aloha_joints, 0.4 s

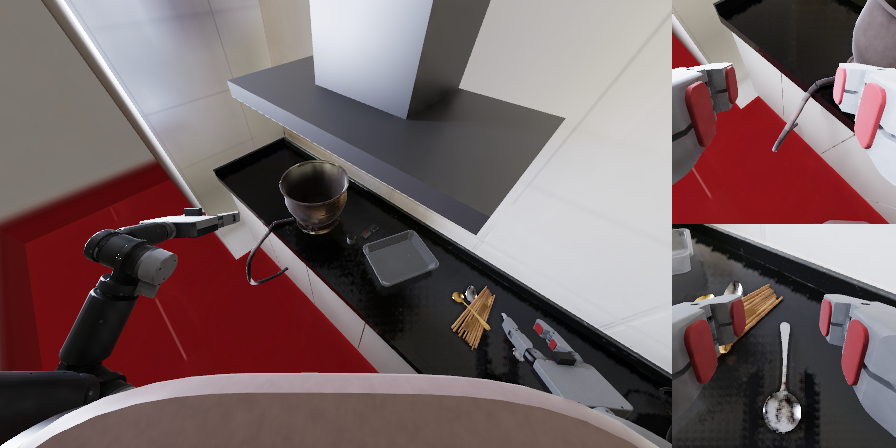R joints -123 94 -51 60 -49 48 -141, 315 -617 85, 88 -8 -47, -9 -100 0, 83. L joints -97 -88 114 -116 16 77 -24, 619 425 285, 75 3 -66, 0 -100 -4, 104. Torso joints 308. Base. Camera 79 -1 895, 64 1 -77, 1 -100 -1
[-1.697, -1.534, 1.994, -2.016, 0.277, 1.344, -0.417, 0.99, -2.151, 1.632, -0.890, 1.056, -0.864, 0.840, -2.453, 0.78, 0.308, 0.000, 0.000, 0.000]

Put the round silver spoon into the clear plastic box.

[-1.697, -1.534, 1.994, -2.016, 0.277, 1.344, -0.417, 0.99, -2.179, 1.672, -0.887, 1.137, -0.904, 0.779, -2.406, 0.80, 0.308, 0.000, 0.000, 0.000]
